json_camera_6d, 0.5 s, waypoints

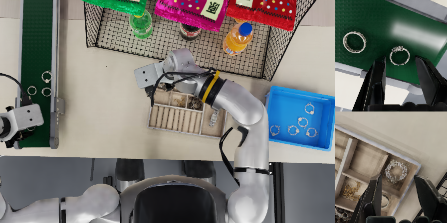R -10 -86 839, -21 14 97, -26 -96 9, 37. L -357 40 776, 13 5 99, 35 93 -9, 32. Camera 866, 0 -9 -100
{"right": {"position": [-0.010, -0.086, 0.839], "rotation": [-0.943, 0.235, -0.237, -0.262, -0.961, 0.086], "gripper": 0.037}, "left": {"position": [-0.357, 0.040, 0.776], "rotation": [0.929, -0.355, -0.104, 0.347, 0.933, -0.092], "gripper": 0.032}}

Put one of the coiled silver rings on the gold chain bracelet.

{"right": {"position": [-0.010, -0.084, 0.841], "rotation": [-0.944, 0.230, -0.238, -0.258, -0.962, 0.092], "gripper": 0.038}, "left": {"position": [-0.356, 0.040, 0.778], "rotation": [0.929, -0.355, -0.102, 0.346, 0.933, -0.096], "gripper": 0.013}}
